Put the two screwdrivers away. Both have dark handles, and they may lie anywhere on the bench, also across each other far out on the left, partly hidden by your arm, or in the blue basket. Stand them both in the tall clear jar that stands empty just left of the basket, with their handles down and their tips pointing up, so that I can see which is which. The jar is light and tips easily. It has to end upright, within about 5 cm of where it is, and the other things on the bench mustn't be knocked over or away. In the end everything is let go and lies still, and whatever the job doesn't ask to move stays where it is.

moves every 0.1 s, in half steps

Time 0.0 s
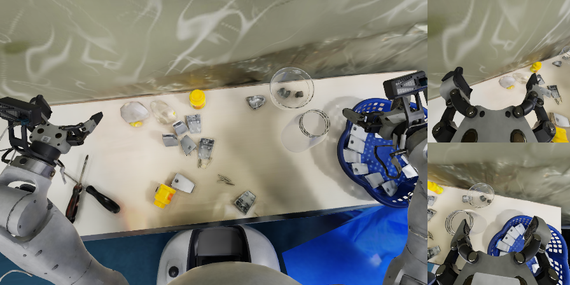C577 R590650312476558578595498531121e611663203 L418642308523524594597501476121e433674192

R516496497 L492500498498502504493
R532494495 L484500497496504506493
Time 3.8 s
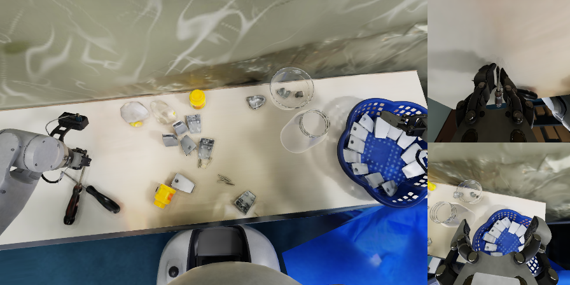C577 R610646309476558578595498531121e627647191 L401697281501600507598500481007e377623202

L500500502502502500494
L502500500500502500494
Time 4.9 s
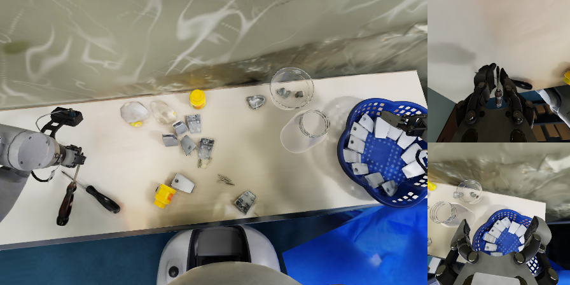C577 R610646309476558578595498531121e627647191 L403686281503600508598499479007e376618201

L537426520519512489494
L555408522521518485494
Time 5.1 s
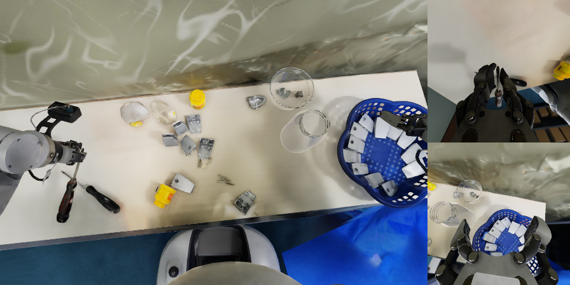C577 R610646309476558578595498531121e627647191 L407678283509599514597495474007e376615200

L577402523523522481494
L593402524527524479494e496468498
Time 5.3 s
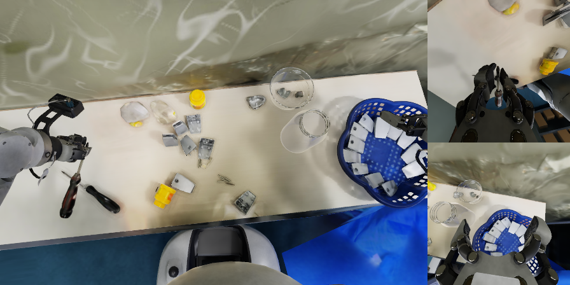C577 R610646309476558578595498531121e627647191 L416668285518596521594490466007e375613199

L607412523527524477494e498482506
L611422519523526477494
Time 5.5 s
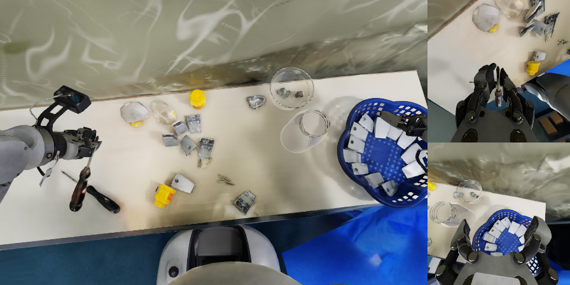C577 R610646309476558578595498531121e627647191 L427659287528592528589486457007e375612200

L623432521523528477494
L627436526525528475494
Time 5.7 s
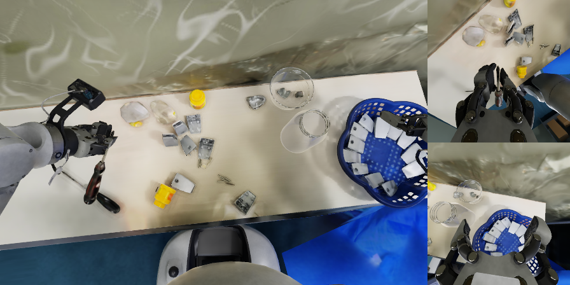C577 R610646309476558578595498531121e627647191 L440653290538587531583483447007e376616204

L631440524525528473494e518540549
L631442524523526475494e524540557
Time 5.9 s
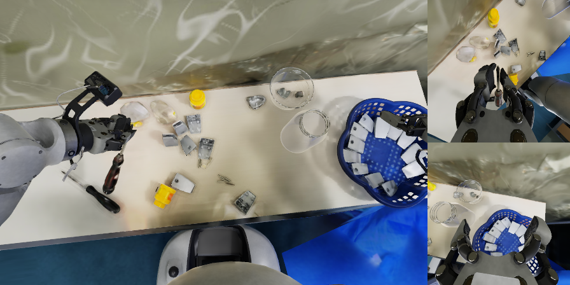C577 R610646309476558578595498531121e627647191 L453647292549580535576480438007e378620209

L631444524523526475494
L633442526523524473494
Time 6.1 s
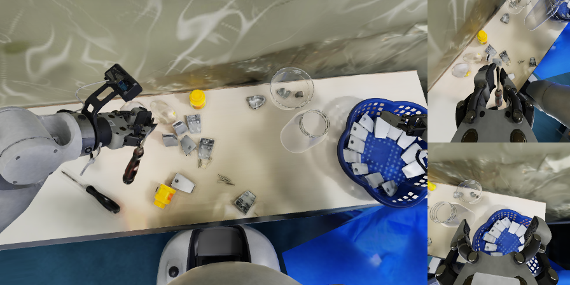C577 R610646309476558578595498531121e627647191 L466641295559572536568479430007e382625216

L631444524523522475494
L629442524523522475494
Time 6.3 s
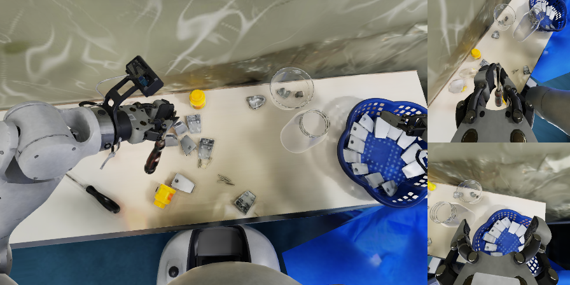C577 R610646309476558578595498531121e627647191 L480636297568564537561480423007e387630223

L629442522521520473494
L629442522519518473494
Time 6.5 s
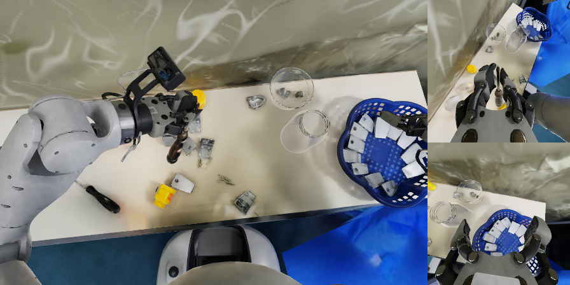C577 R610646309476558578595498531121e627647191 L493630300576554536554480418007e393633230

L629442518519518475494
L629438516521518475494
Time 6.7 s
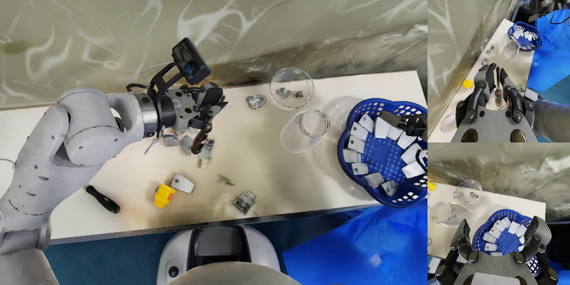C577 R610646309476558578595498531121e627647191 L503626301581547536548481415007e399635235

L630440512519516473494e590532556
L630442510517514473494e596532550
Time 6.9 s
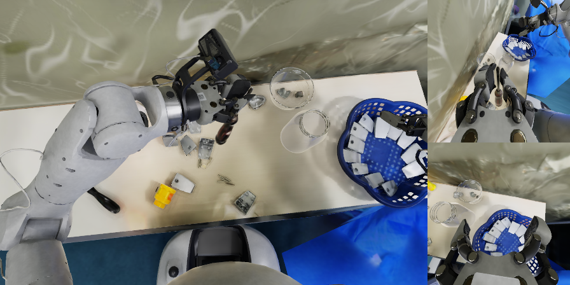C577 R610646309476558578595498531121e627647191 L519618303588534534540485410007e410639242

L630444504517514473494
L630446502517514475494
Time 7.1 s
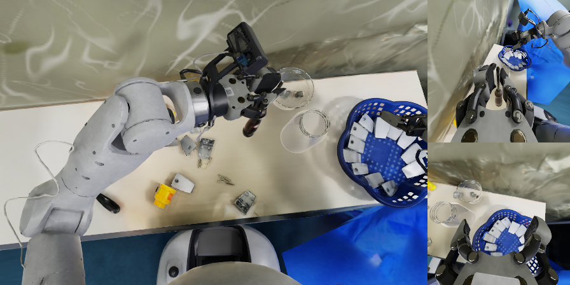C577 R610646309476558578595498531121e627647191 L532612304592523531535487407007e419641246

L634454500519514477494
L636460496519514477494
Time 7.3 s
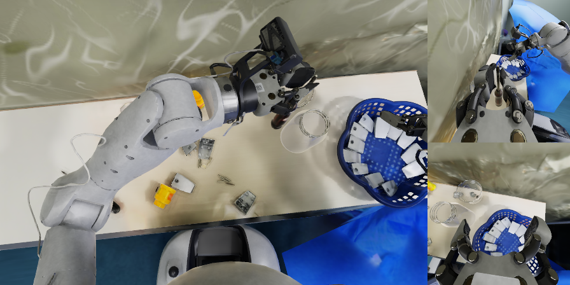C577 R610646309476558578595498531121e627647191 L546607304595513528529492405007e429641249

L619476491517514481494e595510514
L599486490515512485494e584510506
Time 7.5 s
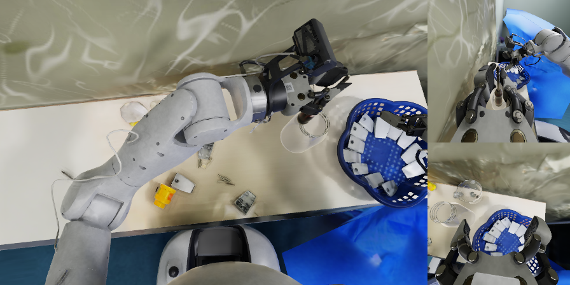C577 R610646309476558578595498531121e627647191 L558605303597505524524497403007e438642251

L566494495509508488494
L544502496504506492494
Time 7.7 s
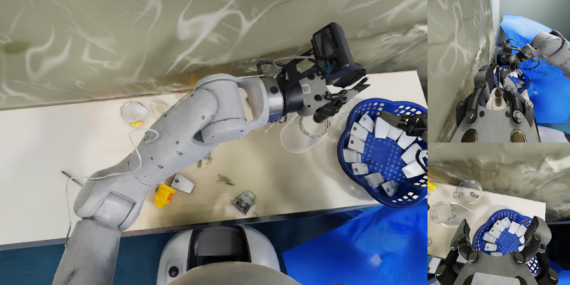C577 R610646309476558578595498531121e627647191 L564605303598501522522498402007e443643251

L520500499
L508498498
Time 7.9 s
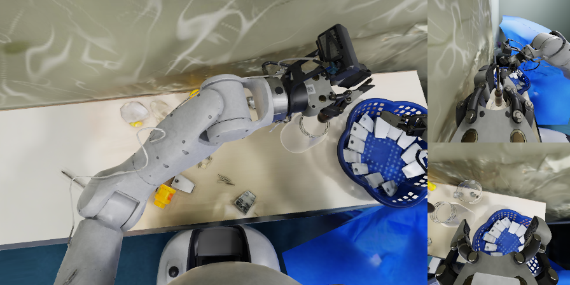C577 R610646309476558578595498531121e627647191 L565606303598501521521498402007e444643251

L502496500
L500496500
L500494498
L500494498
L500494498
L500494498
L500494498
L500496500
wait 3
L500528502
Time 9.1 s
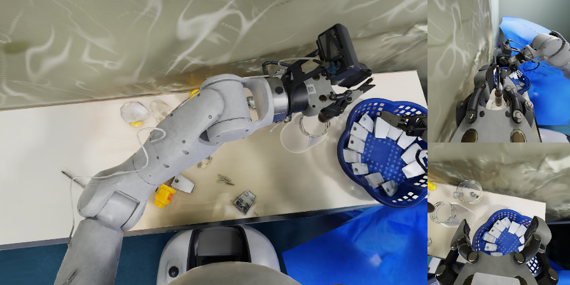C577 R610646309476558578595498531121e627647191 L565605302598499521521499402007e444643251

L502558502
L500558504
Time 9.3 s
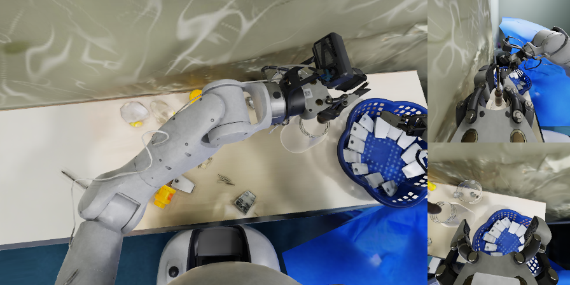C577 R610646309476558578595498531121e627647191 L566611303598499521521499402007e444645249

L500560504
L500566504
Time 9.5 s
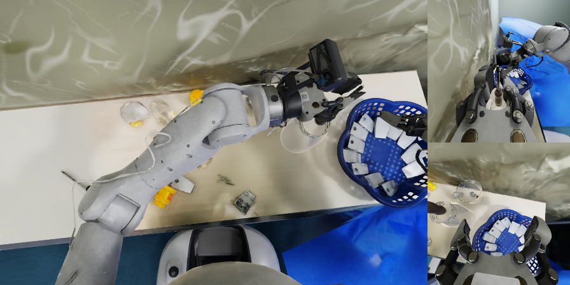C577 R610646309476558578595498531121e627647191 L566615303598499520520500402007e443647248

L500572506
L500570506
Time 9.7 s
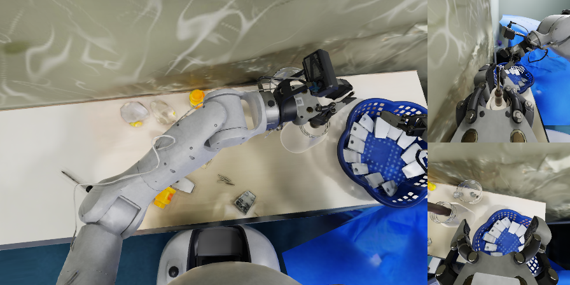C577 R610646309476558578595498531121e627647191 L566621303598499521521499402007e443649247

L500572506
L500572506
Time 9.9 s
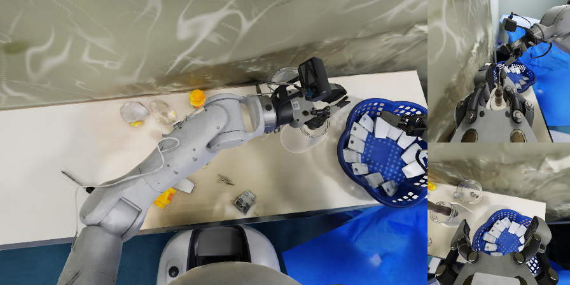C577 R610646309476558578595498531121e627647191 L566628304598499521521499402007e443651245

L500570508e509524478
L502568508e511522480
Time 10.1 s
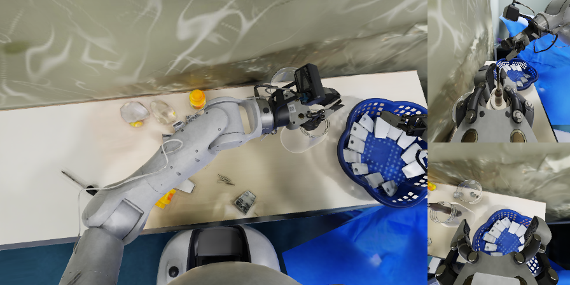C577 R610646309476558578595498531121e627647191 L566634305598499520520500402007e443652243

L502564508
L502538502
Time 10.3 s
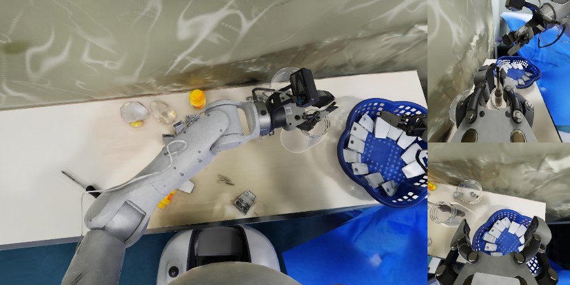C577 R610646309476558578595498531121e627647191 L566640306598500521521499402007e444654242

L502532500
L502532500
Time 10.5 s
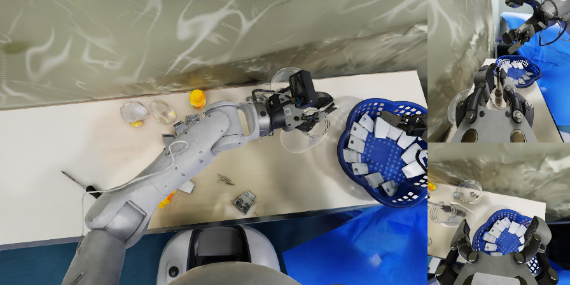C577 R610646309476558578595498531121e627647191 L566642306598499521521499402007e444654242

L502538502
L502530500
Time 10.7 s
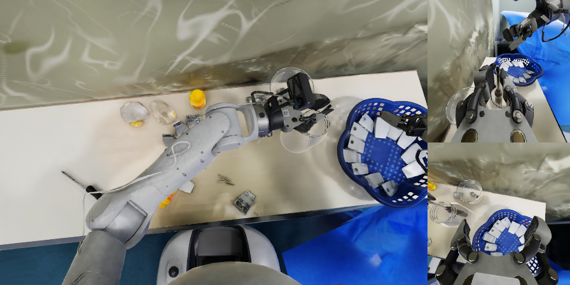C577 R610646309476558578595498531121e627647191 L566645306598499521521499402007e444654241

L502524500
L502522500
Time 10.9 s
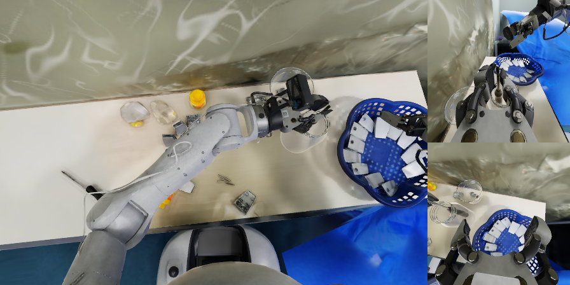C577 R610646309476558578595498531121e627647191 L566646306598499521521499402007e444655241

L502522500
L502520498
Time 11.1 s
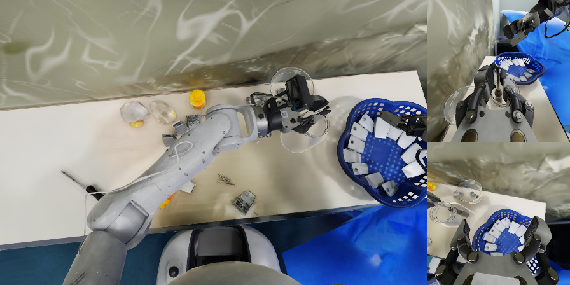C577 R610646309476558578595498531121e627647191 L566648307598499521521499402007e445655241

L502520498
L502516498
